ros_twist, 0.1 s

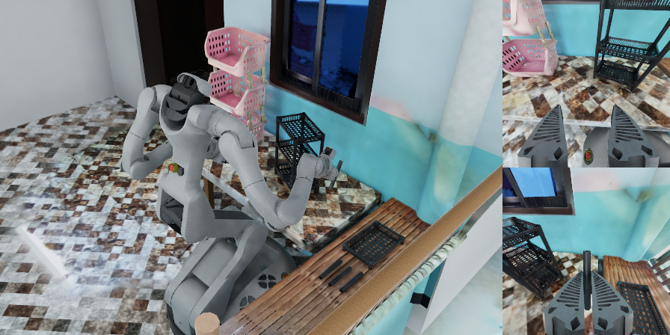R 416 -279 309, 81 11 -58, 12 -99 -2, 16. L 256 251 189, 71 0 -70, 0 -100 0, 119. Base. Camera -1032 -1166 1469, 59 58 -56, 70 -71 0

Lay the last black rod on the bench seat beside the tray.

right_twist: {linear: {x: -0.159, y: -0.127, z: -0.188}, angular: {x: -0.05, y: 0.71, z: -0.08}}
right_gripper: {position: 0.000}
left_twist: {linear: {x: 0.000, y: 0.000, z: 0.000}, angular: {x: 0.00, y: 0.00, z: 0.00}}
left_gripper: {position: 0.119}
cmd_vel: {linear: {x: 0.000, y: 0.000}, angular: {z: 0.00}}
